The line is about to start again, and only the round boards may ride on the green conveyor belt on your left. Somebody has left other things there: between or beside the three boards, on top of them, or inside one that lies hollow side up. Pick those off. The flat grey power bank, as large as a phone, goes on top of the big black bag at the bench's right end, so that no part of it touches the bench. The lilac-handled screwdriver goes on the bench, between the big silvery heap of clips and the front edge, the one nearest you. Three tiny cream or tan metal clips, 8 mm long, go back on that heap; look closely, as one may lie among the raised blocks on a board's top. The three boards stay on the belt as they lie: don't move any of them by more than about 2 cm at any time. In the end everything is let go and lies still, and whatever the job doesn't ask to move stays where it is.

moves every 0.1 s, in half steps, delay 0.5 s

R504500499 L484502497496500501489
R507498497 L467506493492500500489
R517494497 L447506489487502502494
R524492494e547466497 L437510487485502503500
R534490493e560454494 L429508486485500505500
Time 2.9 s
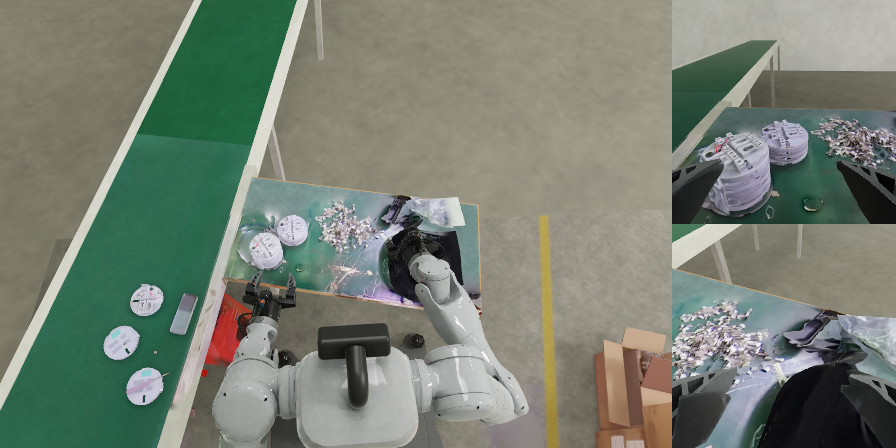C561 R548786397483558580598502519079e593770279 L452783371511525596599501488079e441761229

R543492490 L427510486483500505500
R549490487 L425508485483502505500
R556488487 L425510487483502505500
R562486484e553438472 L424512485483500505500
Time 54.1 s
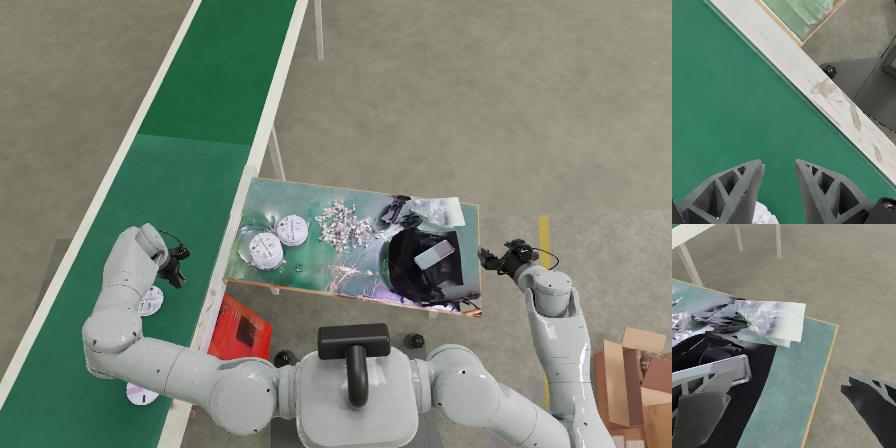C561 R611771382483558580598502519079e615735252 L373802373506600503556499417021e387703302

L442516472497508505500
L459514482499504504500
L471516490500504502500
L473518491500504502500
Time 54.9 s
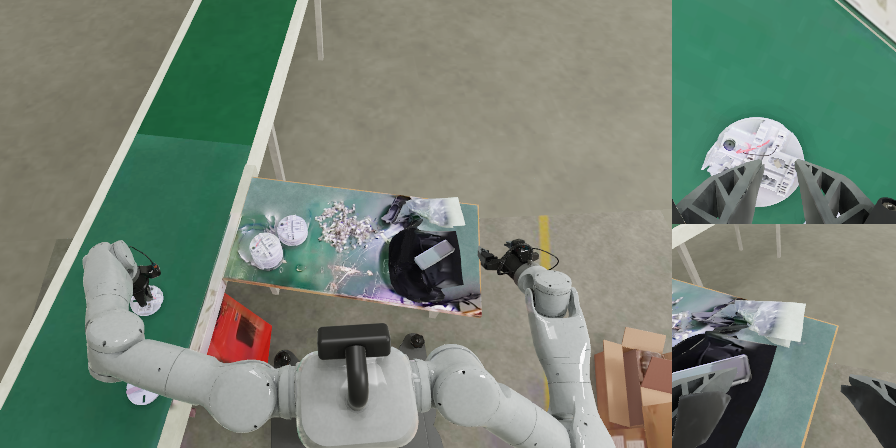C561 R611771382483558580598502519079e615735252 L350806363500600500544500410021e386707301

L496512501
L496514499
L496514501
L496514501
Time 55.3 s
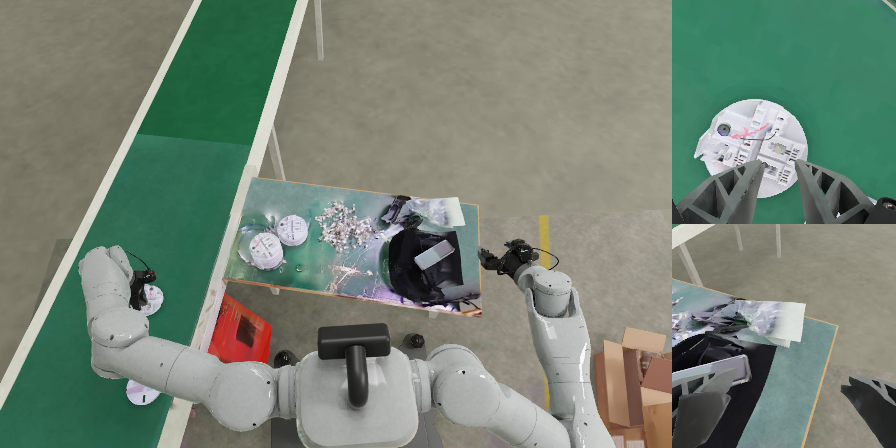C561 R611771382483558580598502519079e615735252 L345809361499600499542500409021e387709303

L498508502502502502500
hold
hold
hold
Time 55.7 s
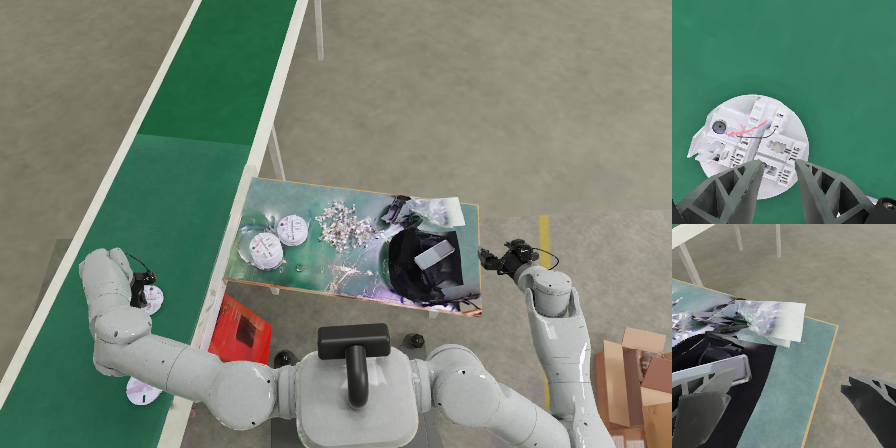C561 R611771382483558580598502519079e615735252 L344812360499600499541499409021e387710304

hold
L498506502500482498500
L500510502500466498500
L498512500498462502500
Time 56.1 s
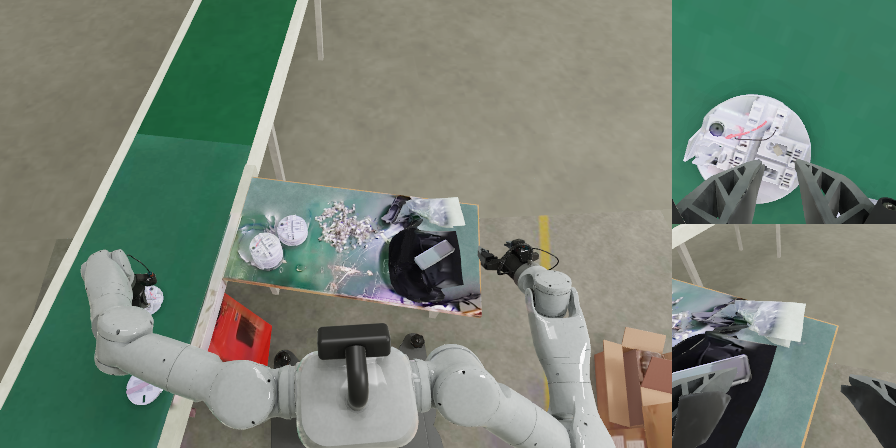C561 R611771382483558580598502519079e615735252 L344813360498600499540500408021e388711305

L500512500500464500500
L500514502500468500500
L498516500500472500500
L500512502500480500500
L498512500500488500500
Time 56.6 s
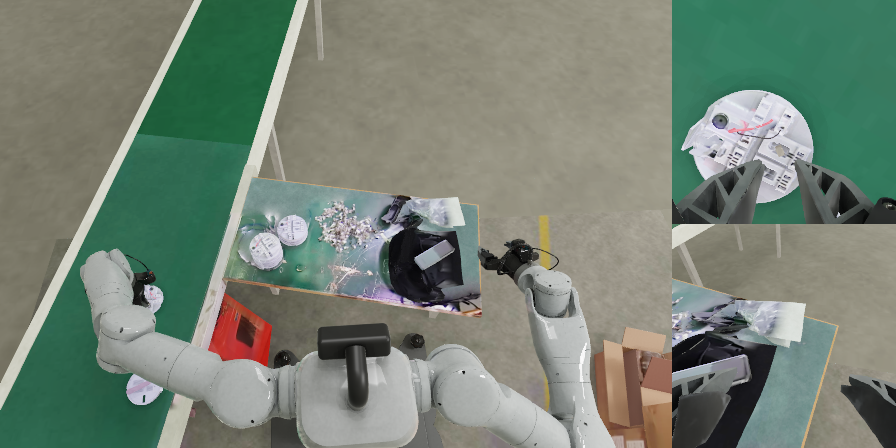C561 R611771382483558580598502519079e615735252 L343815360498600499555500416021e388712306

L500514502500492500500
L500510502
L502504502
L502502502
